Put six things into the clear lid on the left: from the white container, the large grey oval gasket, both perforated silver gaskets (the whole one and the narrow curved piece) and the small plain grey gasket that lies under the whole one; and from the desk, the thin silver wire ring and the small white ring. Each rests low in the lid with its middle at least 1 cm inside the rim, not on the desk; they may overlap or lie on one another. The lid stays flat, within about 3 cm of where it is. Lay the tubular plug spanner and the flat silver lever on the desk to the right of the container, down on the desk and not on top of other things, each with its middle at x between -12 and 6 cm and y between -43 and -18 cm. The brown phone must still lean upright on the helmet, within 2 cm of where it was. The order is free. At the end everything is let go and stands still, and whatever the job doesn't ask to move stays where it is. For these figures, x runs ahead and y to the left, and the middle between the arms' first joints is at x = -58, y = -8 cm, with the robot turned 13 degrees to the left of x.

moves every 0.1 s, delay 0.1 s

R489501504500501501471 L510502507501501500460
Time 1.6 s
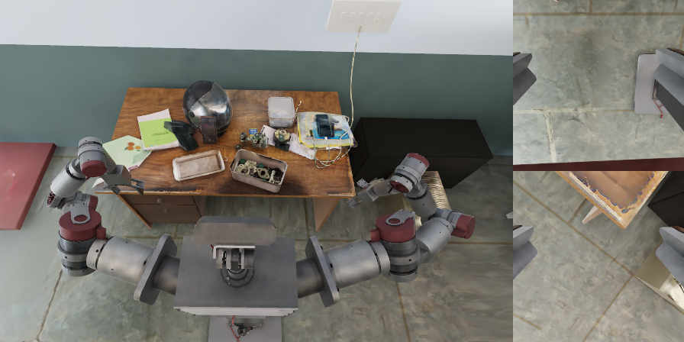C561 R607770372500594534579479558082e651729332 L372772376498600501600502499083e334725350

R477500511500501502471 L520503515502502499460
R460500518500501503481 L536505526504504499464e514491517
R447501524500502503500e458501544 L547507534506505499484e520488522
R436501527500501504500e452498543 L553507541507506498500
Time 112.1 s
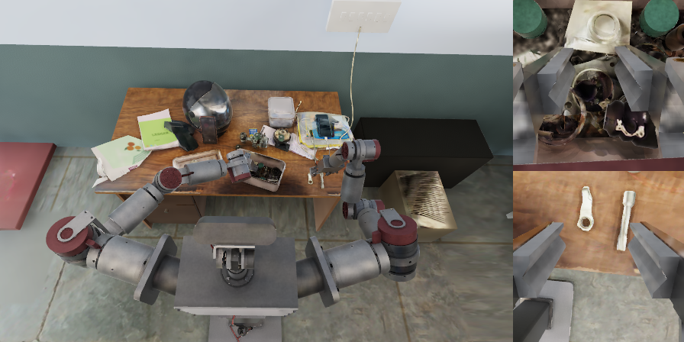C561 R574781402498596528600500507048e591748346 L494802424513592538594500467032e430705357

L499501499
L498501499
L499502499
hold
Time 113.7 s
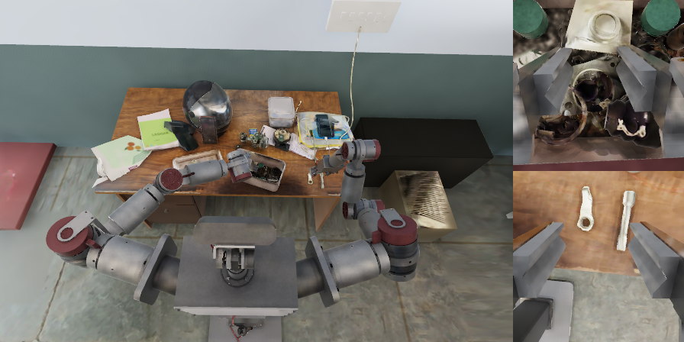C561 R574781402498596528600500507048e591748346 L494802424513592538594501467039e430705356

L497500500500499500488
L496500502500500500491
L495501502
L496500502
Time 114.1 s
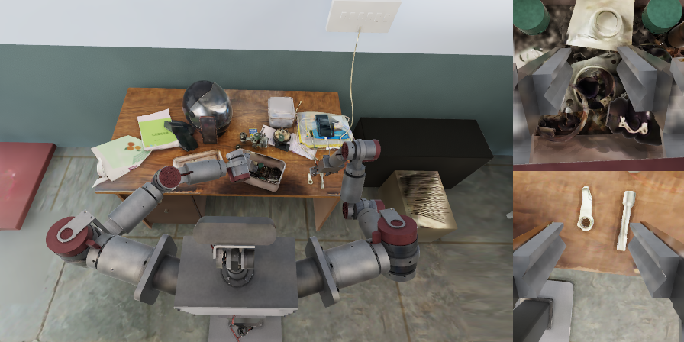C561 R574781402498596528600500507048e591748346 L493802423513592538594500467035e429704358

L496500501
L496500501500500500507
L497500501
L498500501
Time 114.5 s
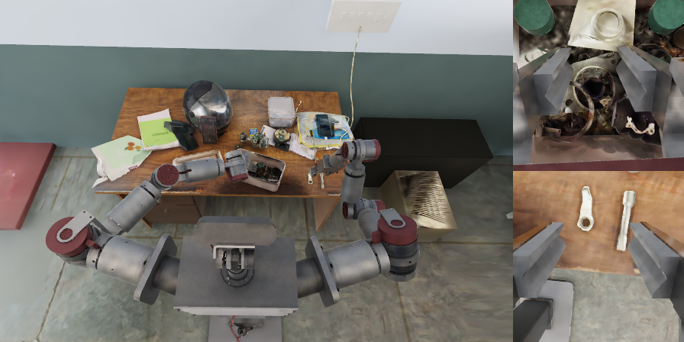C561 R574781402498596528600500507048e591748346 L492802424513592538594500467034e427703359

L498495500
L498490499
L499492502
L500497502
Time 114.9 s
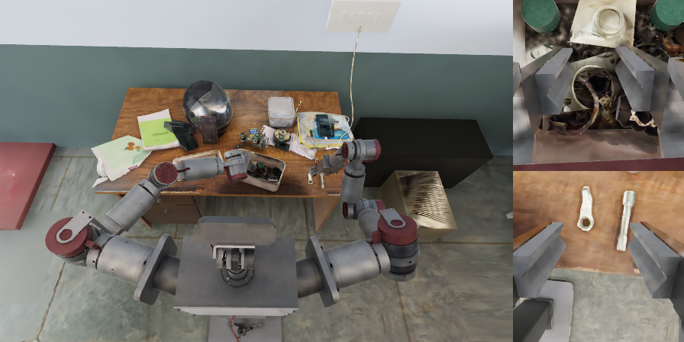C561 R574781402498596528600500507048e591748346 L491800424513592538594501467033e426702360

hold
L500500500
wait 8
L501501500
L501502500
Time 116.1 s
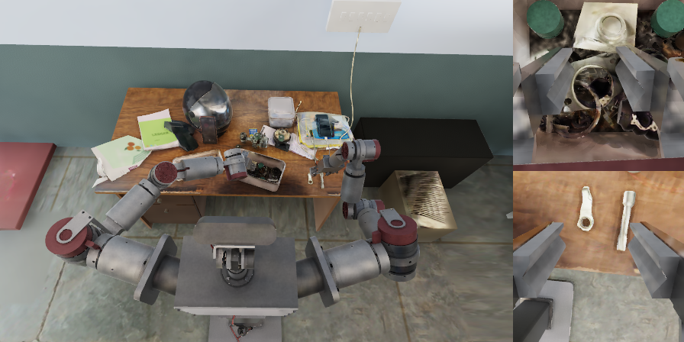C561 R574781402498596528600500507048e591748346 L491800424513592538595501467033e426702360

hold
L501502499
L502502499
L501501499
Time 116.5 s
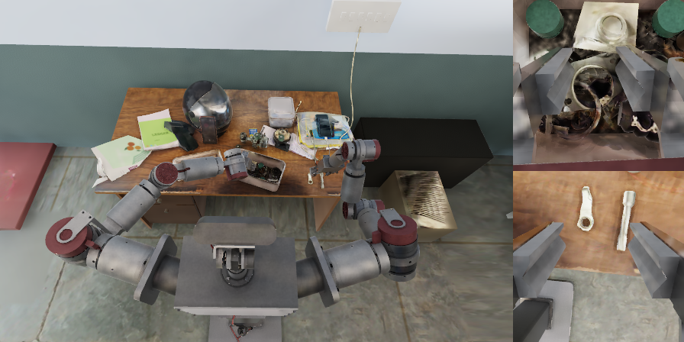C561 R574781402498596528600500507048e591748346 L491801424513592538595500468033e427702360

L501501499
L501502500
L501502500
L501502499
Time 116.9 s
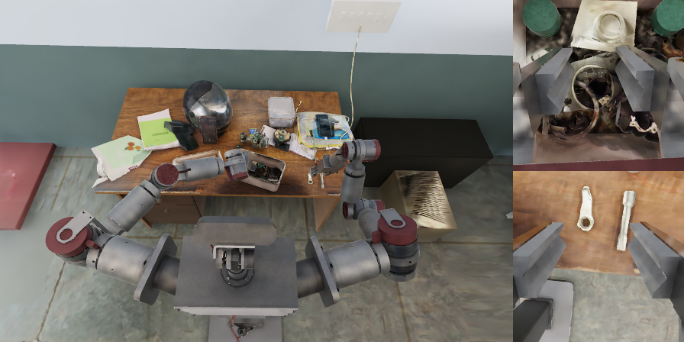C561 R574781402498596528600500507048e591748346 L492801424512592538595500468033e427703359

hold
L500502500
L500502500
L501502500
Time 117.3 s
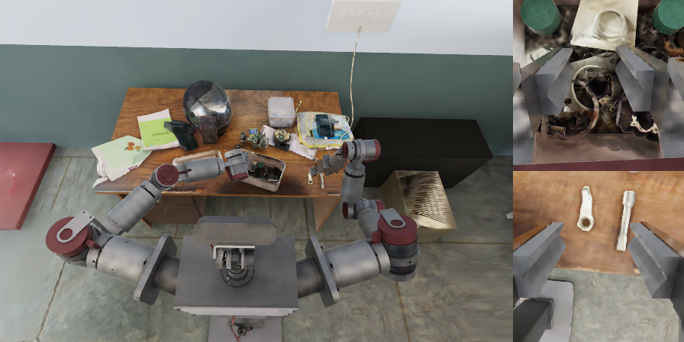C561 R574781402498596528600500507048e591748346 L491802424512592538595500468033e428703359

L501502500
L501503499
L500500500
hold
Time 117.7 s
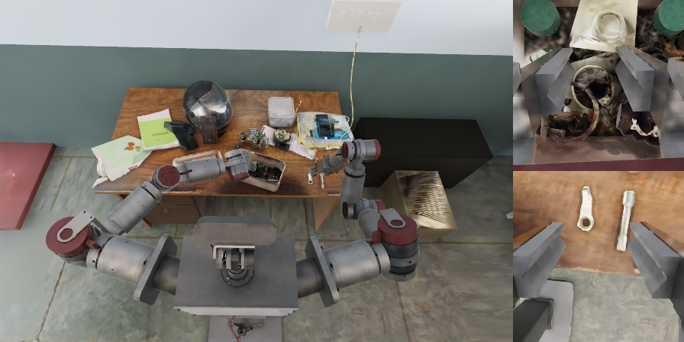C561 R574781402498596528600500507048e591748346 L492802424512592538595501468033e428704358

hold
hold
L500501500500500500525
L500501500500500500525
L500501500500500500516
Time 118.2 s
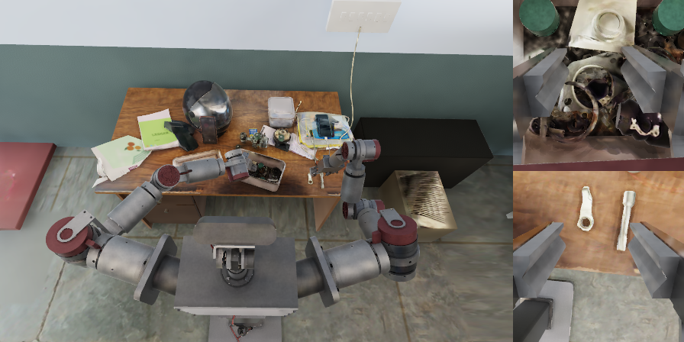C561 R574781402498596528600500507048e591748346 L492802424512592538595500468048e428704358

hold
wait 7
L501500499
L502500499
L501501500
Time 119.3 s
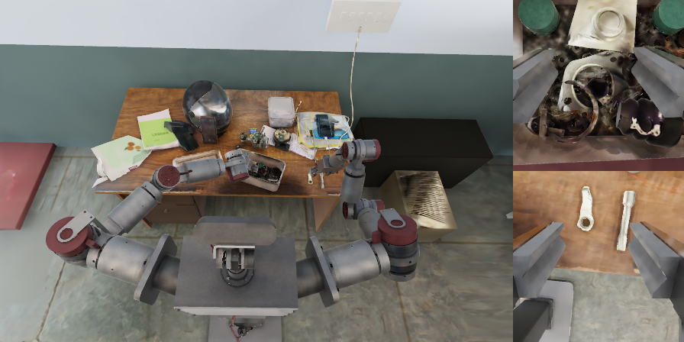C561 R574781402498596528600500507048e591748346 L492802424512592538595501468057e428704358

L500502500
L500503499
L500502499
L500502500
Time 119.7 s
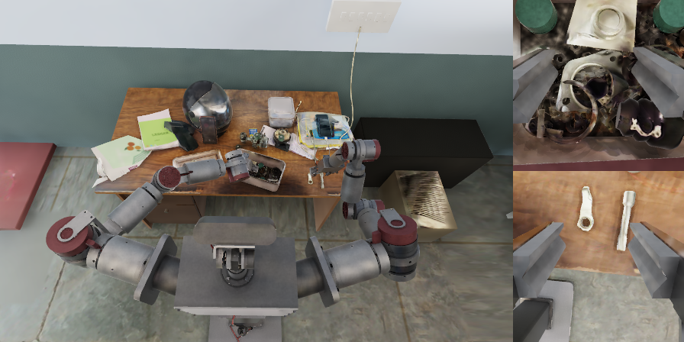C561 R574781402498596528600500507048e591748346 L492803424512592538595501468057e429705358

hold
L500502500
L501502499
L501503499
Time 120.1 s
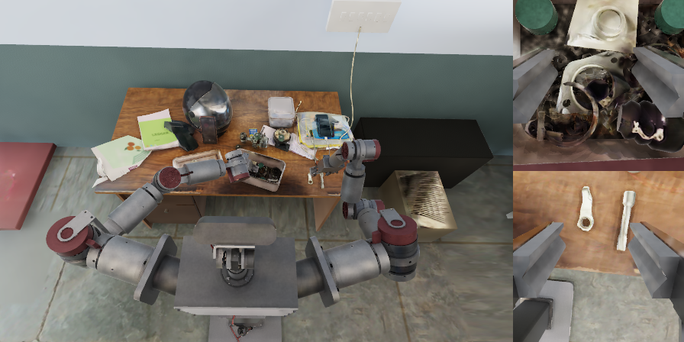C561 R574781402498596528600500507048e591748346 L492804425512592538595501468057e429705357

L500503499
L500500500
L500500500
L500500499
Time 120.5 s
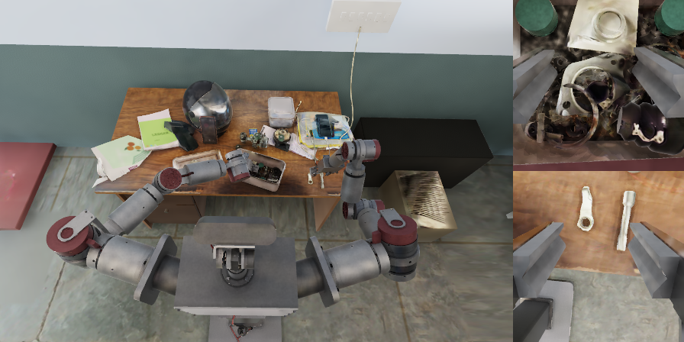C561 R574781402498596528600500507048e591748346 L492804425512592538595501468058e429706357

hold
hold
L500500499500500500490
L500499499500500500490
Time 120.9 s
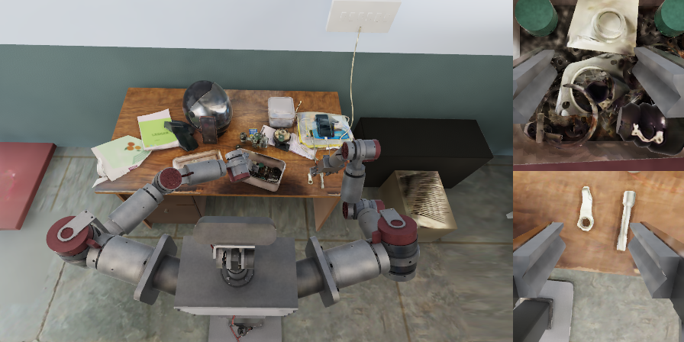C561 R574781402498596528600500507048e591748346 L492804425513592538595500468057e429706357

L500499499500500500479
L500500499500500500484
L500501500500500500488
L500501499500500500488
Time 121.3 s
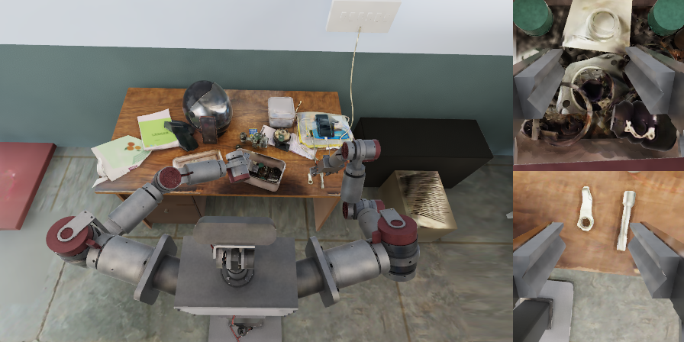C561 R574781402498596528600500507048e591748346 L493803424513591538595500468047e429705357

L500501499500500500488
hold
hold
hold
